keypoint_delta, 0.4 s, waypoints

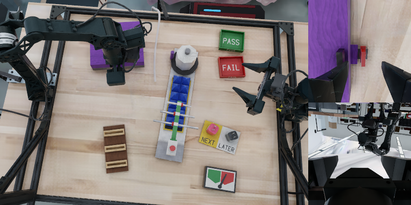R 276 771 292, -92 -3 40, -40 8 -91, 80. L -132 891 375, -1 100 -1, 11 -1 -99, 46. Camera 964, 0 97 26, 100 0 0

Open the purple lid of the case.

R500500500 L500489499500501494498501510
